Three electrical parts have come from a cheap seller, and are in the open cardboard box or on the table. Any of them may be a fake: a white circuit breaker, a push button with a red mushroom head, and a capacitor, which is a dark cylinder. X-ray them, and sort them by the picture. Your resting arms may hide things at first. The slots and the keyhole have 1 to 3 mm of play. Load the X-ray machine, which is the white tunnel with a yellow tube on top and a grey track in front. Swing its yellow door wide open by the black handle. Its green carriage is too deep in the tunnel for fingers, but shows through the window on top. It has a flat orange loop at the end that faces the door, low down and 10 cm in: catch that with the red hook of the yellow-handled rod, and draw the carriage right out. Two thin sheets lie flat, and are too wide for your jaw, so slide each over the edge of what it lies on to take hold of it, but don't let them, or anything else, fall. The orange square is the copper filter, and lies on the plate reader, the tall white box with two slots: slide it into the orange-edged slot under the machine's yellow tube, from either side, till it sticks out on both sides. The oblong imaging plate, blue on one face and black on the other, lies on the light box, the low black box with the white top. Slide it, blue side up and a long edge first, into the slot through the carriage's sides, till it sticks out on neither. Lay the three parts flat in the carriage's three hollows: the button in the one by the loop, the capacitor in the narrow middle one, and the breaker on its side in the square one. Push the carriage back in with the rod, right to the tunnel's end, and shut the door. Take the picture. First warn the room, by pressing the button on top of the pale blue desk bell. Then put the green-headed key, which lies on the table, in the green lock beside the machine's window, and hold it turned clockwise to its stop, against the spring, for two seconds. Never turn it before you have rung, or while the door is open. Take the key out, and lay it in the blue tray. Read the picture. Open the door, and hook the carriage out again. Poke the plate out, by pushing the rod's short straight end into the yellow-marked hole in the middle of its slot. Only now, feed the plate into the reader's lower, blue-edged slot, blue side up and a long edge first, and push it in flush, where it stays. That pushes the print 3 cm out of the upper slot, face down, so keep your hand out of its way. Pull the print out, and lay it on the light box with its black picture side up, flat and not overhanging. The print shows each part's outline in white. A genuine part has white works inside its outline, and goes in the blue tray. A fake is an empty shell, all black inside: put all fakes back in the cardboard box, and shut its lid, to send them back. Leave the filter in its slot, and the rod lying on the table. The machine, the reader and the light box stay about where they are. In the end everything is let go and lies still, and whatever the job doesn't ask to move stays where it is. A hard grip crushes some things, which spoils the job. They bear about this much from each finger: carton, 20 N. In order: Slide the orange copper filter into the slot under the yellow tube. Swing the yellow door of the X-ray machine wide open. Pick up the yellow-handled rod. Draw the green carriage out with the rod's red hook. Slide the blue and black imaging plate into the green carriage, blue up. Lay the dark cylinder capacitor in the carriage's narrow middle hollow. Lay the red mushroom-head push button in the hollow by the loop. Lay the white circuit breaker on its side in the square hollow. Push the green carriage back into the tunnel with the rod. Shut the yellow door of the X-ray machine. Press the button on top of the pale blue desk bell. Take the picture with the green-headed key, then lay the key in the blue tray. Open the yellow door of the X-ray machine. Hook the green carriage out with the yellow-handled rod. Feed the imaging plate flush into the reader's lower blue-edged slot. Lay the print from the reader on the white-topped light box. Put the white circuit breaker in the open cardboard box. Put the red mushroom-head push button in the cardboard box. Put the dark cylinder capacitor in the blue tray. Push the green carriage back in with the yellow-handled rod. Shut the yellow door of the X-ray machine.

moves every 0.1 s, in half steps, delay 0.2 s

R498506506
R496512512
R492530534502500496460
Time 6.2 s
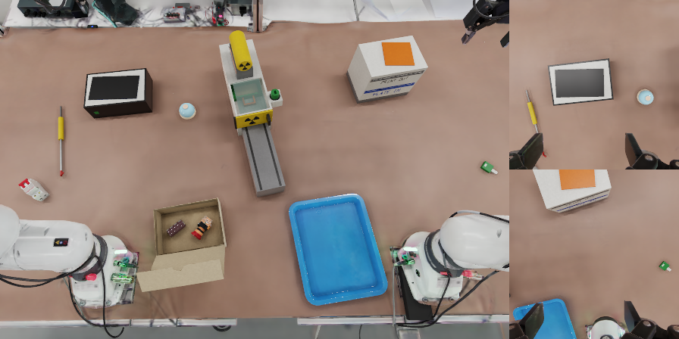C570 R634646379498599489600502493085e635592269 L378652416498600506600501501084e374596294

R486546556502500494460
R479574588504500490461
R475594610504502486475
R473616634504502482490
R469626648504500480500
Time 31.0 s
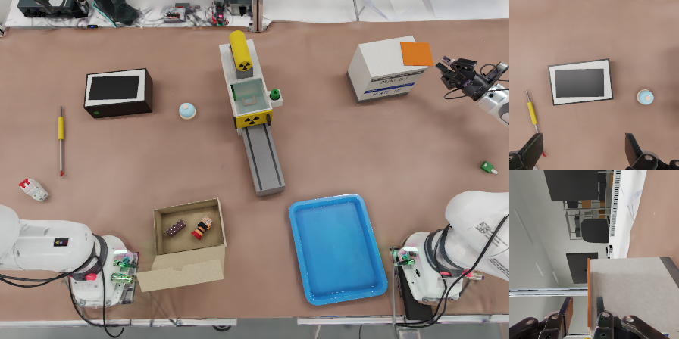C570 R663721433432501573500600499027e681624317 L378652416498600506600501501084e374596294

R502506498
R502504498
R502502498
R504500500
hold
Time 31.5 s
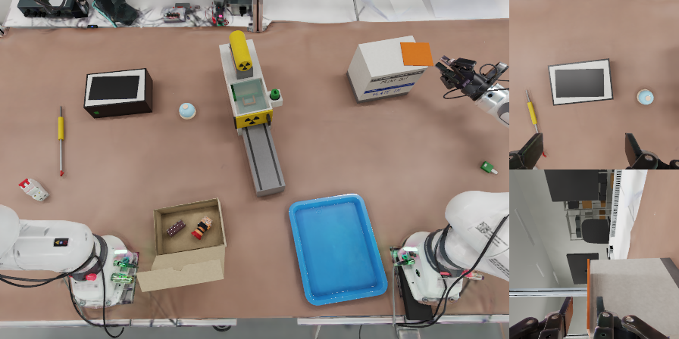C570 R663722433432501573500600499027e681624318 L378652416498600506600501501084e374596294

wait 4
R498500500
R496500504
R488500514
R482500522
R474500532
R466502538500502500500
R464506542
R464508540
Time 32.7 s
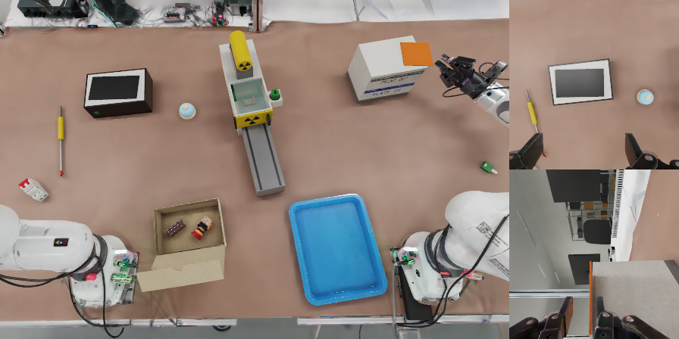C570 R661720436432499574499600500027e681625319 L378652416498600506600501501084e374596294

R468508536
R472508532
R478508526
R482508522
R488508516
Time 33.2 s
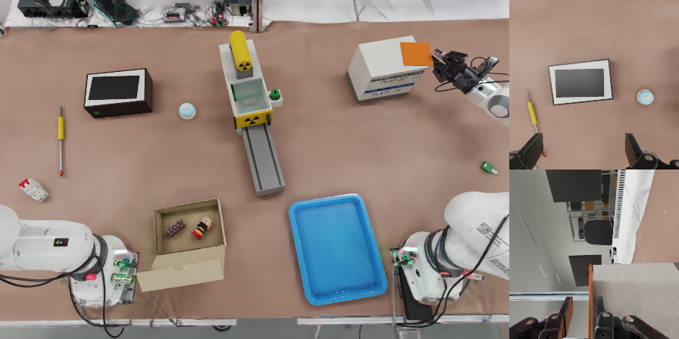C570 R656721441433499574499600500027e679626321 L378652416498600506600501501084e374596294

R490508512
R492506510
R492506508
R492506508
R492506508
R492504508
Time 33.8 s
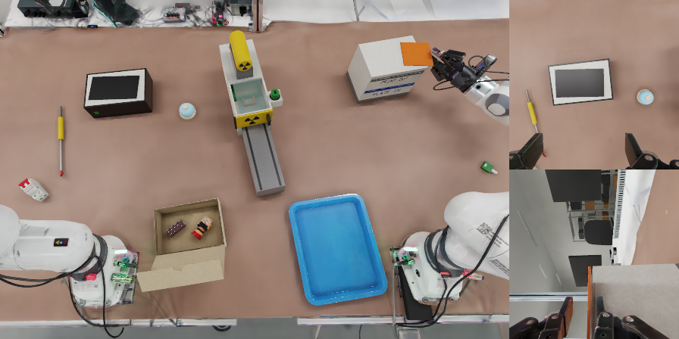C570 R656721442433499574499600500027e679627322 L378652416498600506600501501084e374596294

R494502506
R498502504500500500474
R500502500500500500474
R502500498500500500475
R502500498500500500489
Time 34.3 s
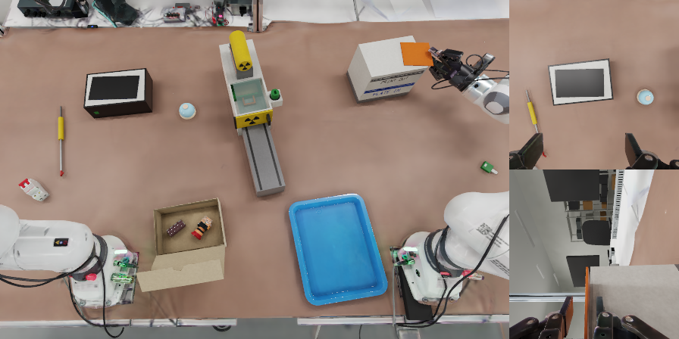C570 R654721443433500574500600500011e678627322 L378652416498600506600501501084e374596294

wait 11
R502494498
R502490498
R502470498
R500450498
R488414498
R478382498500496500497
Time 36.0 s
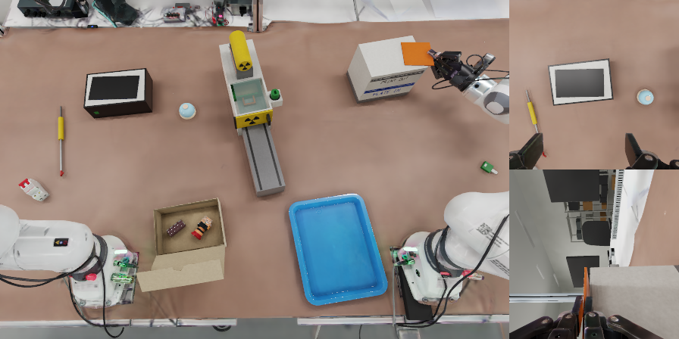C570 R655721443433500574500600500004e678625321 L378652416498600506600501501084e374596294

R448350494500494502497
R422332488500492502497
R382334483498492500497
R352346481496492500497
R320382481496490498497
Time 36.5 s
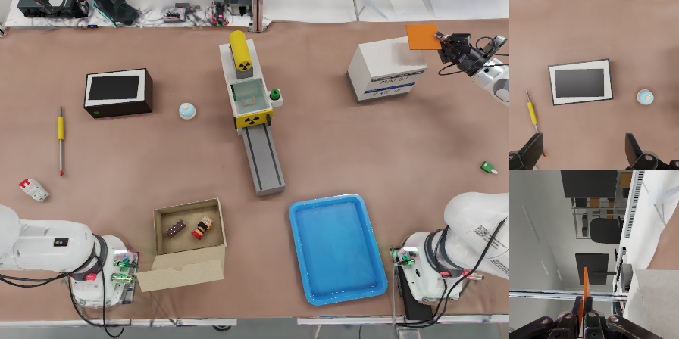C570 R649697446431497572501600506004e670616316 L378652416498600506600501501084e374596294

R300410483494490498497
R288442485494490498497
R286462487494490500497
R288480491496492500497
R290490493498492500497
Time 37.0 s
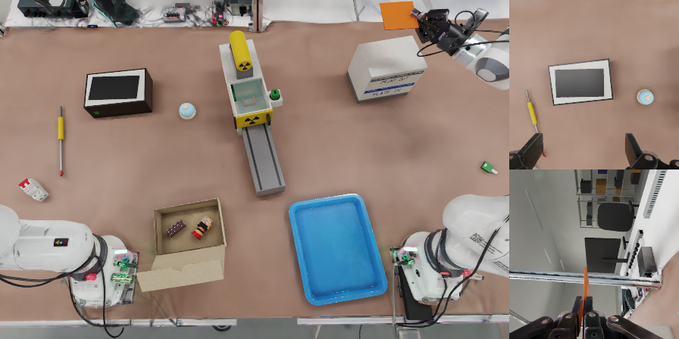C570 R613680446426497567501600506004e655605311 L378652416498600506600501501084e374596294

R294502495498492498497
R294510499500490498497
R298528509500490500497
R300544517500490502497
R314578525498492504497
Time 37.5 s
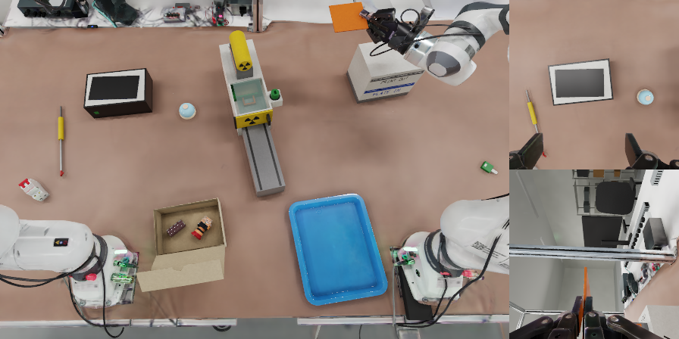C570 R573680444422499562502600505004e644607315 L378652416498600506600501501084e374596294

R328606529496492504497
R350636529496492504497
R368656531496492504497
R382654527496494504497
R388646523496494504497
